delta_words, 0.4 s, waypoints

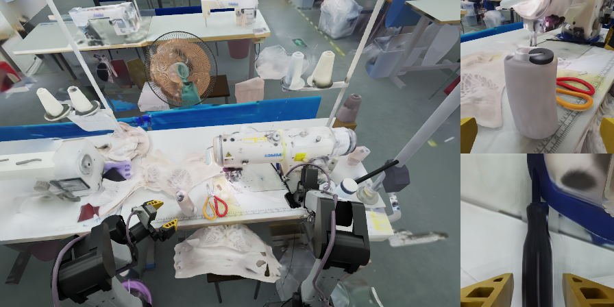R 253 853 475, 0 85 52, 89 -23 39, 35. L -243 773 367, 71 13 69, 70 -3 -72, 89. Camera 871, -1 77 64, 100 2 0

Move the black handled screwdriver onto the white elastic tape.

R tipaway 0 close 4 L right 0 tipaway 0 open 1
